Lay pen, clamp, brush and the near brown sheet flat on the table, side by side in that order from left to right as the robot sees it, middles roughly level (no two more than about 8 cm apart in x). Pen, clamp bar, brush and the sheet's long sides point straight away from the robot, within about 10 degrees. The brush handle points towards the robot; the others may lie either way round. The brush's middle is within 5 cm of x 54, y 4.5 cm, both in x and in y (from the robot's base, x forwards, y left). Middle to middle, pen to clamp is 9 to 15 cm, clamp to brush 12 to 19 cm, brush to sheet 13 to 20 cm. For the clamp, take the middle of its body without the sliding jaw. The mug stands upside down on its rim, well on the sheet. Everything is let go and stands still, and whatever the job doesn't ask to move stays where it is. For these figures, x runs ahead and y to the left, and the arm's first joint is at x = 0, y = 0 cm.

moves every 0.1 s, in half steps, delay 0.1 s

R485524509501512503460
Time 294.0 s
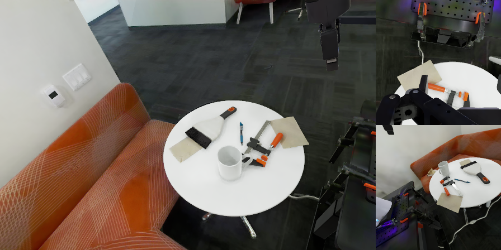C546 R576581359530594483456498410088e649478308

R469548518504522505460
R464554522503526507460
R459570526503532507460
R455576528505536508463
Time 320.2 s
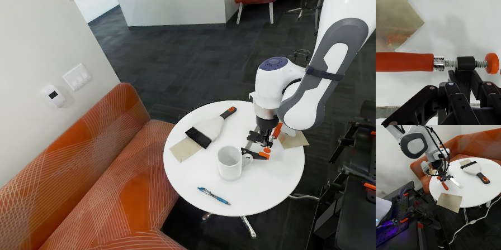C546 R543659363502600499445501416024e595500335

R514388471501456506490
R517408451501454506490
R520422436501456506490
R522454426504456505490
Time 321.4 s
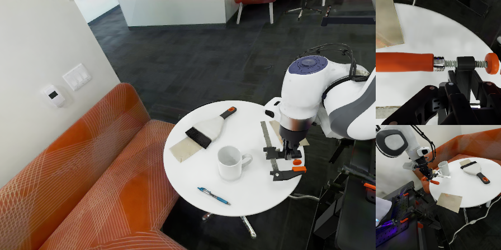C546 R555657340505600499492499400024e602493328

R454582516502462511490
R454566516502470511490
R455562511501476510490
R456554509500480512490
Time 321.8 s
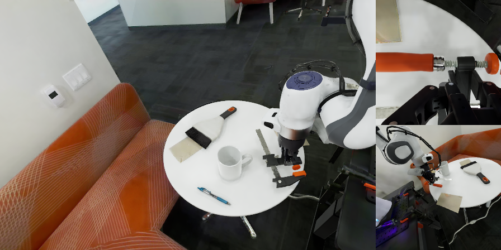C546 R555667341505600500504499400024e594500331

R455550511500482512490
R457544511501482513490
R460536510502484511490
R461530508501486510490
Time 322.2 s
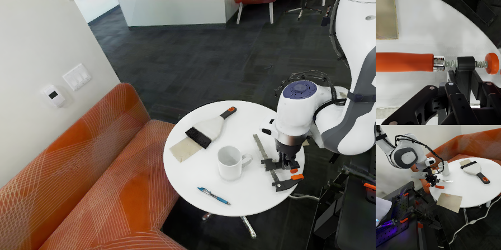C546 R554673342505600500509499400024e588505332

R462526507501488510490
R462524507500490512490
R462524507500490512490
R465524506500490512490
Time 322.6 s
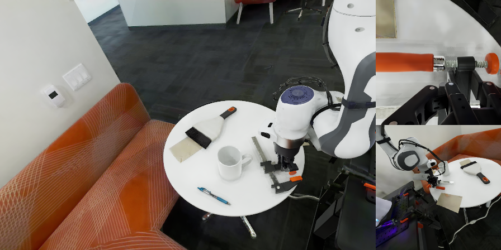C546 R554676342505600500510499400024e586508333

R465520506501490510490
R465514506501492510490
R465510506501492510490
R465506506500492512490
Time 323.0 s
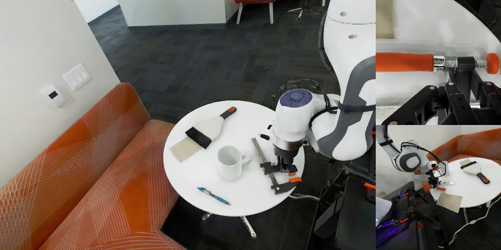C546 R554678342505600500510499401024e584510333

R466504504500492512490
R466502504500492512490
R468502505500492512490
R473502504501492510490
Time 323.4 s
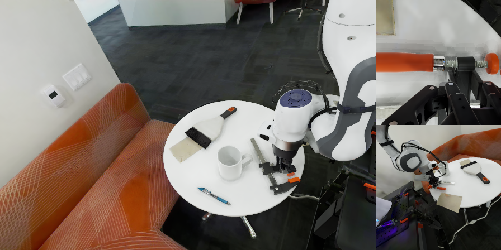C546 R552678342503600500512500401024e584511333

R483504504501496506490
R493502503
hold
hold
